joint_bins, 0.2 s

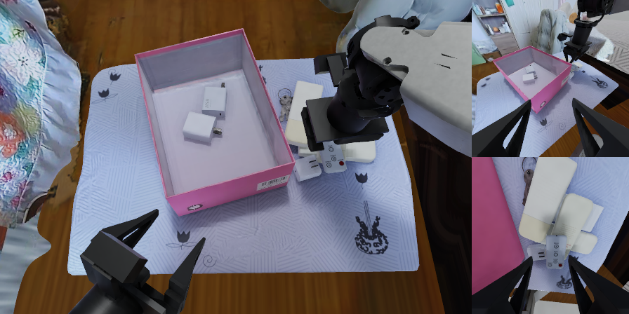R joints -28 -39 58 81 -108 -48 -56, 530 -208 73, 6 1 -100, 0 -100 -1, 60. L joints -17 33 -33 -107 15 6 2, 401 44 159, 71 -60 -38, -65 -76 0, 68. Torso joints -163. Base. Camera 320 -25 551, 39 -5 -92, -16 -99 -1

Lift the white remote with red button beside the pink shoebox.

124 127 127 125 129 129 129 174 130 128 126 129 128 128 133 197 128 128 128 128
